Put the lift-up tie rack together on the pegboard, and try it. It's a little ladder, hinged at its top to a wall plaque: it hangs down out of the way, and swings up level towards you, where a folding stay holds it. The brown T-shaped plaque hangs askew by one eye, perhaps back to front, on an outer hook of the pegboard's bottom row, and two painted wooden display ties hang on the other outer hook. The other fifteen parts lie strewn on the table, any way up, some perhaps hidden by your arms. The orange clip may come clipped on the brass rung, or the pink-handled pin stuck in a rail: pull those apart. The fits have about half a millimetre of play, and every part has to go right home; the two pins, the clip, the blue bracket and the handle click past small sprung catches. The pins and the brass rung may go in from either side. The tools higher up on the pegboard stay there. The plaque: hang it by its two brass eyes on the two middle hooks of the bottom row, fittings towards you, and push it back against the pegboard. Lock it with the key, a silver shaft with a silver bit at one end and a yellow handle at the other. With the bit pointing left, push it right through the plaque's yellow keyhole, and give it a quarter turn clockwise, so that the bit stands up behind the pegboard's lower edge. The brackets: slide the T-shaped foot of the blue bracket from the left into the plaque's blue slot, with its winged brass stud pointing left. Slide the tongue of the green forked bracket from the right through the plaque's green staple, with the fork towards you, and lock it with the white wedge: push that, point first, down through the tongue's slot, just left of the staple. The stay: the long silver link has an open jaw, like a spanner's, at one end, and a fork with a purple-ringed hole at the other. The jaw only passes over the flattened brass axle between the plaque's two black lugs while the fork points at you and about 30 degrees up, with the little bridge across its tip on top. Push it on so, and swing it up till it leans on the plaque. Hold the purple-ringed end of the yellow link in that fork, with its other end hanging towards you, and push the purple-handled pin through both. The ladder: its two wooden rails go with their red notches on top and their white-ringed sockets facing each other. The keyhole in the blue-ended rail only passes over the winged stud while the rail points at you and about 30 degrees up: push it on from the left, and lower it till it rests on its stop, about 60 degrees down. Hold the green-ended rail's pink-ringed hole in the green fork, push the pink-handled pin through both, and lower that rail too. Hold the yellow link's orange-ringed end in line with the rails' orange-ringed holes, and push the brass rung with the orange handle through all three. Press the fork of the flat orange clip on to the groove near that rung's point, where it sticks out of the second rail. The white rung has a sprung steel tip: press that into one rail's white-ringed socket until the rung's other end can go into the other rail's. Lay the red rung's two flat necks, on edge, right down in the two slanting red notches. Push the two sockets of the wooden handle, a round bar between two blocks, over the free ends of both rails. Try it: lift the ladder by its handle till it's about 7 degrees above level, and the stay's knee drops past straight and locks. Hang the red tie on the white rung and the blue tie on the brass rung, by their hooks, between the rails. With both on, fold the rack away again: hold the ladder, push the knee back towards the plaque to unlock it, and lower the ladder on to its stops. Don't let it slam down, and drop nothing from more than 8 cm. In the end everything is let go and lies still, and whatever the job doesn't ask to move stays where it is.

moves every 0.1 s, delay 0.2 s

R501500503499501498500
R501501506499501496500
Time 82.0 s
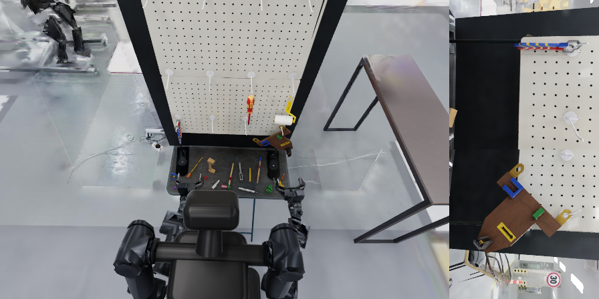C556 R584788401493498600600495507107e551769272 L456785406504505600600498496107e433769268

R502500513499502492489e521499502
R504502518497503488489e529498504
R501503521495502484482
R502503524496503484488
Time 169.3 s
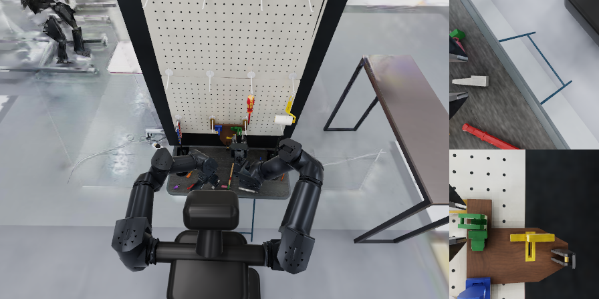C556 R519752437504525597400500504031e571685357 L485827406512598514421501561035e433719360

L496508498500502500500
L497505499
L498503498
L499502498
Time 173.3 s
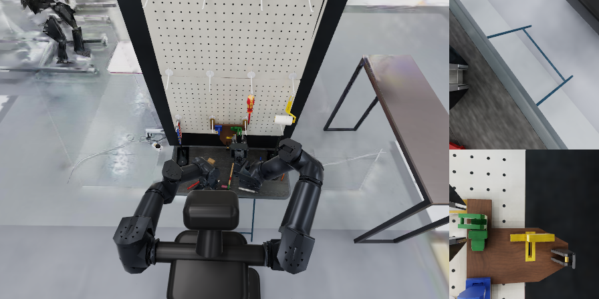C556 R519752437504525597400500504031e571685357 L484842407511598514423500564022e444732354

hold
hold
L501500499500500499510
L501500499500500499510
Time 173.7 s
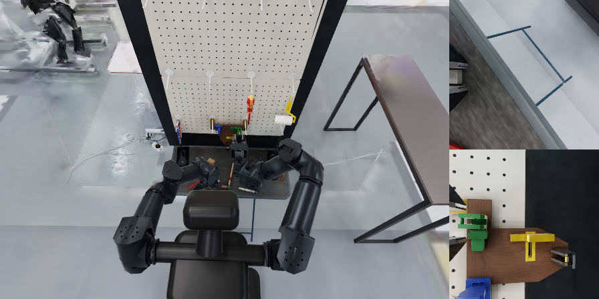C556 R519752437504525597400500504031e571685357 L484842407511598514423500564021e444732354

L500500500500500500507
hold
hold
hold
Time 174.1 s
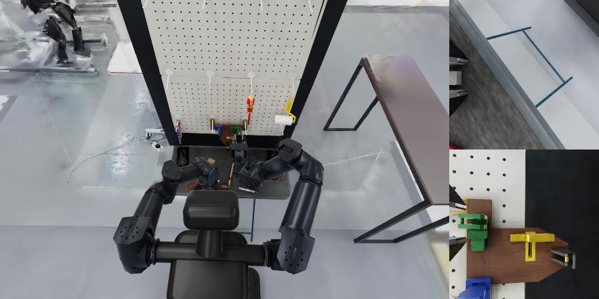C556 R519752437504525597400500504031e571685357 L485842407512598513423500564029e443732354

hold
L500497499500500500506
L500496499500500500506
L500488500500500500505
L499481500
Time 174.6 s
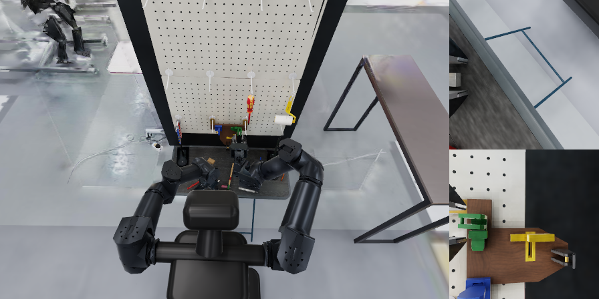C556 R519752437504525597400500504031e571685357 L485842406512598513424500564034e442731354

L499477500
L499476499
L501481500
L501487501
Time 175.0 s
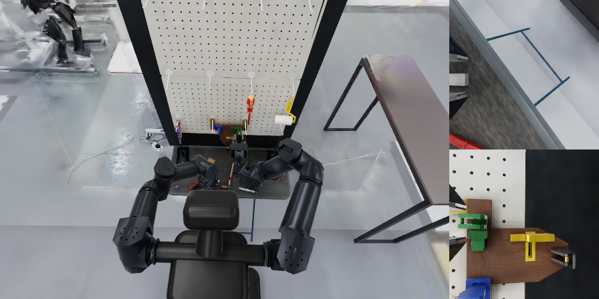C556 R519752437504525597400500504031e571685357 L484835405511599513423500564035e436728356

L500493501
L499496502
L500498502
L500498501
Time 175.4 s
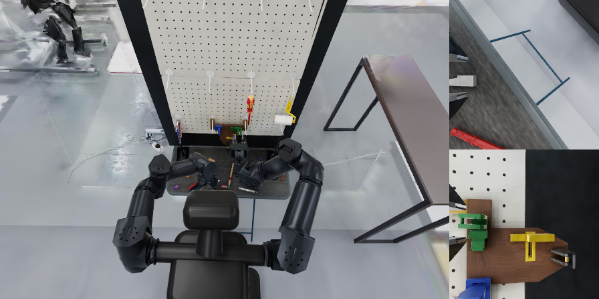C556 R519752437504525597400500504031e571685357 L484832405511599513424500564035e433726357

L500498501
L500498502
L500498502
L500498502
L500498502
L500498502
L500498502
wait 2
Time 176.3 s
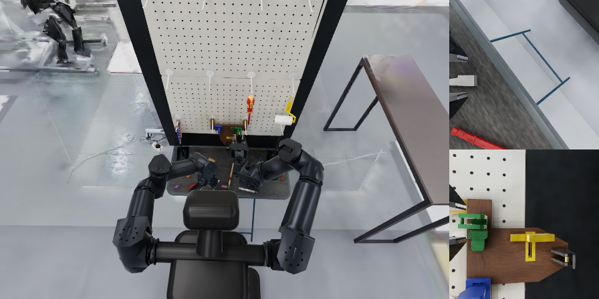C556 R519752437504525597400500504031e571685357 L484832405511598513424500564035e433726357

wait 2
L500505501
L500509502
L502515502
L502517501
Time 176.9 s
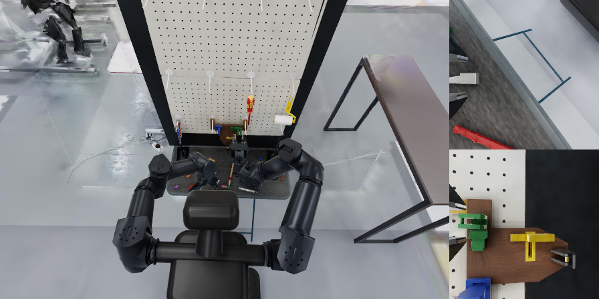C556 R519752437504525597400500504031e571685357 L484832406512598514423500564035e434727357

L501516500
L500512500
L501510500
L502509500
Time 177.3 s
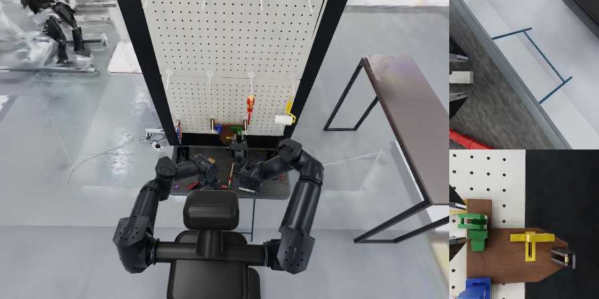C556 R519752437504525597400500504031e571685357 L484838407512598513423500564035e439729356

L502510499
L501510499
L500507499
L501505499
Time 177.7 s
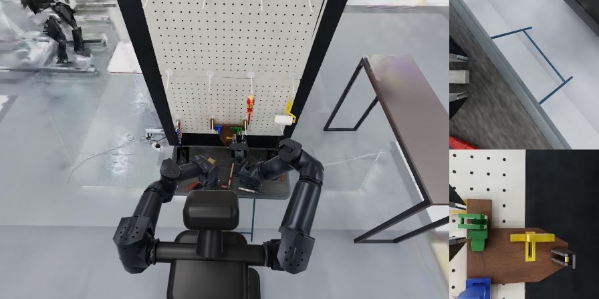C556 R519752437504525597400500504031e571685357 L485841408512598513423500564035e443731354

L502505499
L503504497
L503503496
L502502498500500500465
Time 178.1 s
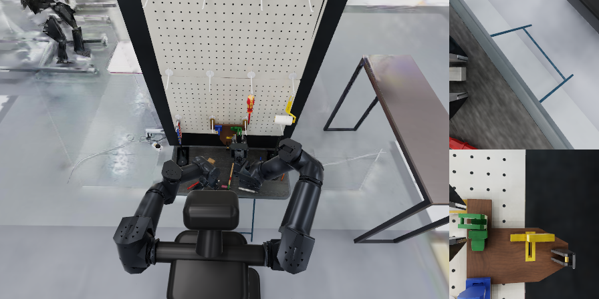C556 R519752437504525597400500504031e571685357 L484842408511598514423500564035e444732353

L502501498500500500465
L502501498500501500476
L502501497499501500486
L501501498499500500486
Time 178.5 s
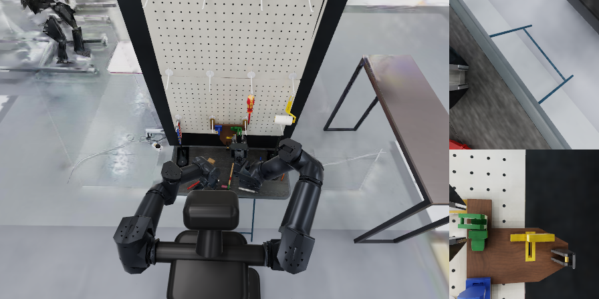C556 R519752437504525597400500504031e571685357 L485842408511598514423500564015e444733353

L502502498500500500486
L502502497
L502502497
L501502498
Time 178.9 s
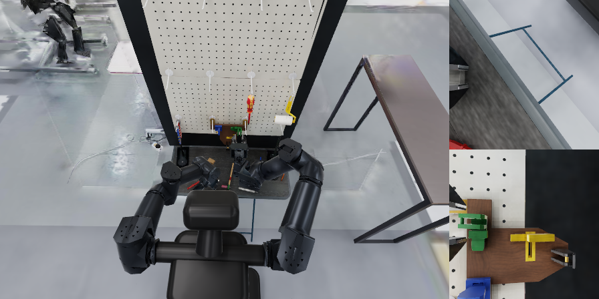C556 R519752437504525597400500504031e571685357 L485842408511598514424499564015e444733353

L500502499
hold
L501501499
L502501498
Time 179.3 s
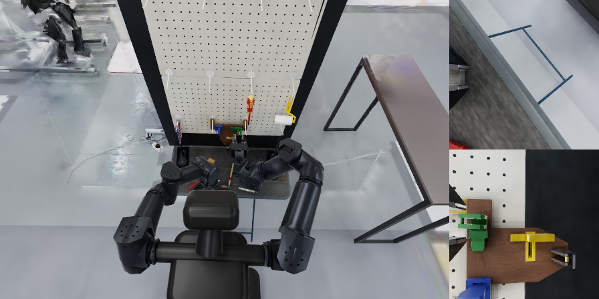C556 R519752437504525597400500504031e571685357 L484842408511598514423499564016e444733353

L502501498
L502501498
L501501499
L501501499
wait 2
L501497498
L501493497
R502500500501500502500 L500482497499500499490
R503501500502500504500 L500473498
R507505500503500509500 L501468501500497496490
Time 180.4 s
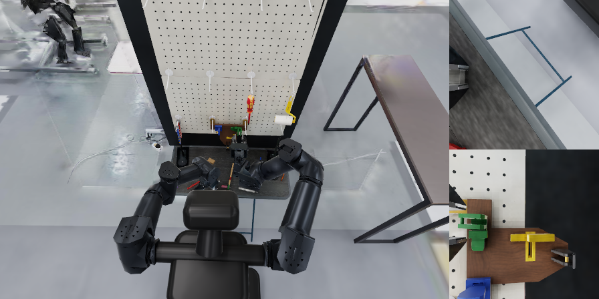C556 R519752437503524597400499504031e572686356 L485839406511599513424500564016e440731354

R509507500505500513500 L504468501499494493490
R513509499506500516500 L504471503498490490490
R513510499506499517500 L506473504497488488490
R515511499506500517500 L505475505497487487490
